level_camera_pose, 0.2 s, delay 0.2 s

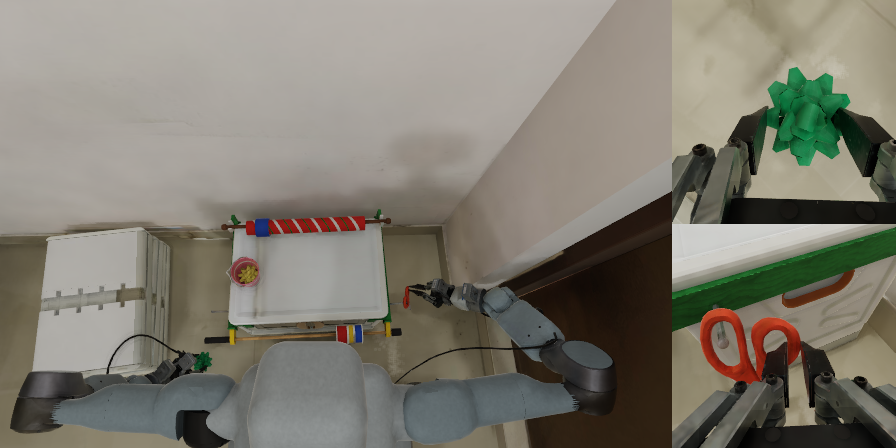R 279 1288 279, -77 58 28, 34 -1 94, 12. L -469 1480 50, 34 88 33, 72 -1 -69, 53. Camera 1568, 1 93 37, 100 -2 0
R570822320423558528534499594012 L383870263534588533572499431053

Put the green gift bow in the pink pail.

R566823319422556528534500594000 L385859270539587531565497424036
